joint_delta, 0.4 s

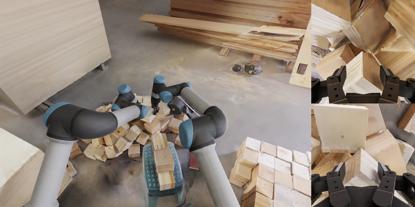R joints -163 -23 37 -103 -80 93, 778 38 295, -7 17 -98, -97 -25 2, 53. L joints -203 -39 75 -136 -105 231, 752 139 289, 6 -30 -95, 97 25 -2, 53. Camera -71 42 1226, 71 -2 -71, -5 -100 -2

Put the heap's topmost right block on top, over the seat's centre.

R499498498505501499489 L499498499503500499488
